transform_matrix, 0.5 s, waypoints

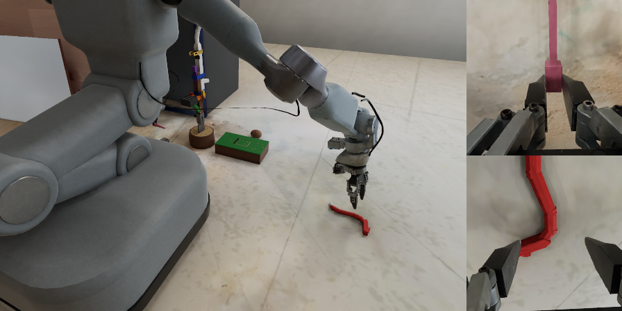R 169 -760 76, -8 -26 -96, 95 -31 1, 63. L 410 305 54, 2 5 -100, -99 12 -2, 14. Camera -670 -640 755, 76 33 -56, 40 -92 0
right matrix: 0.303 0.950 -0.078 0.169 0.913 -0.313 -0.261 -0.760 -0.272 0.008 -0.962 0.076; gripper: 0.063
left matrix: -0.120 -0.993 0.022 0.410 -0.991 0.121 0.052 0.305 -0.054 -0.015 -0.998 0.054; gripper: 0.014

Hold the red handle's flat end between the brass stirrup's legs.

right matrix: 0.302 0.950 -0.077 0.169 0.914 -0.311 -0.261 -0.761 -0.272 0.008 -0.962 0.075
left matrix: 0.128 -0.992 0.024 0.361 -0.988 -0.125 0.089 0.316 -0.085 -0.035 -0.996 0.044; gripper: 0.000
